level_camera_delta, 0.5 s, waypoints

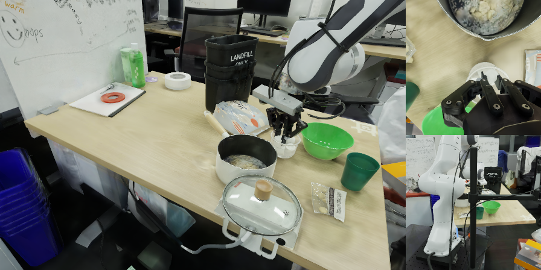R 258 409 621, -1 100 1, -58 -1 81, 22. Camera 465, 2 54 84, 100 -4 0

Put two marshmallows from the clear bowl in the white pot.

R510415501498500499501
